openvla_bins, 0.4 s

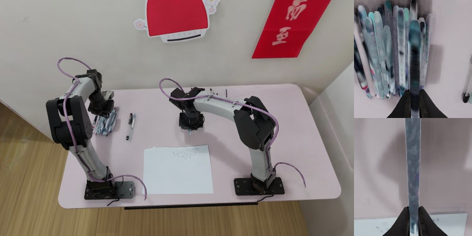R 61 50 962, 1 50 87, 100 6 -5, 8. L -334 -12 989, 2 51 86, 100 6 -6, 8. Camera 934, -1 -48 -88

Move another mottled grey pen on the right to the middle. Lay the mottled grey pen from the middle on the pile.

101 129 144 128 129 129 10 100 134 140 128 128 128 9
